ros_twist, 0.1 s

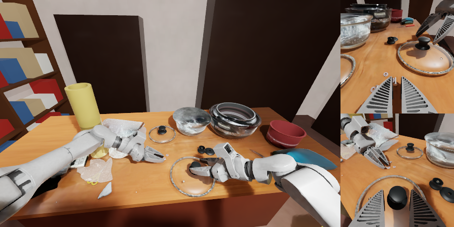R 326 -109 71, 56 55 -62, 70 -71 0, 68. L 412 68 21, 13 -81 -57, -99 -17 1, 21. Base. Camera -108 25 609, 86 0 -51, 0 -100 1

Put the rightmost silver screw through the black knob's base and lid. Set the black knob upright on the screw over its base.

right_twist: {linear: {x: 0.010, y: 0.016, z: -0.013}, angular: {x: 0.00, y: 0.00, z: 0.00}}
right_gripper: {position: 0.068}
left_twist: {linear: {x: 0.015, y: 0.014, z: 0.009}, angular: {x: 0.01, y: -0.04, z: 0.01}}
left_gripper: {position: 0.021}
cmd_vel: {linear: {x: 0.000, y: 0.000}, angular: {z: 0.00}}
